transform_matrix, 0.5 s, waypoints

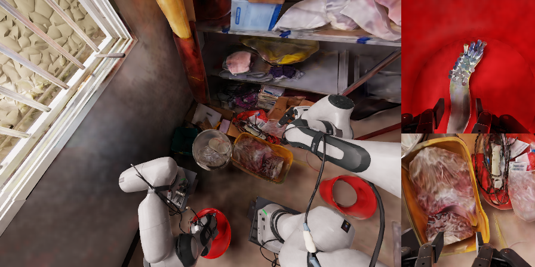R 419 -254 578, -4 7 -100, 90 -42 -7, 49. L -278 9 38, 14 -1 -99, 22 -98 4, 48. Camera 76 -5 1346, 28 27 -92, 34 -93 -17
right matrix: 0.427 0.903 -0.042 0.419 0.903 -0.423 0.068 -0.254 0.044 -0.067 -0.997 0.578; gripper: 0.049
left matrix: 0.966 0.219 0.141 -0.278 0.222 -0.975 -0.007 0.009 0.136 0.038 -0.990 0.038; gripper: 0.048

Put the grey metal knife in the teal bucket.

right matrix: 0.427 0.903 -0.044 0.420 0.903 -0.424 0.063 -0.255 0.039 -0.067 -0.997 0.578; gripper: 0.050
left matrix: 0.960 0.248 0.127 -0.282 0.248 -0.969 0.014 0.012 0.126 0.018 -0.992 0.035; gripper: 0.057
